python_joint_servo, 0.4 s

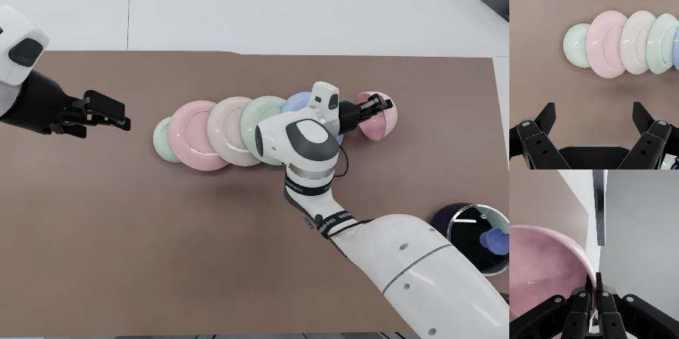R joints 23 45 4 -80 -78 90 34, 727 -329 127, 33 -92 -22, 9 -20 98, 6. L joints -36 10 27 -88 -20 99 -8, 606 253 292, 1 -26 -96, 7 -96 26, 88. Camera 459 6 755, 17 -2 -99, 0 -100 2
right.servo_j([0.396, 0.778, 0.065, -1.396, -1.368, 1.570, 0.600])
right.gripper.move(0.006)
left.servo_j([-0.635, 0.167, 0.464, -1.534, -0.344, 1.720, -0.145])
left.gripper.move(0.088)

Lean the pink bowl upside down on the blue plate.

right.servo_j([0.407, 0.854, 0.057, -1.354, -1.379, 1.558, 0.644])
right.gripper.move(0.000)
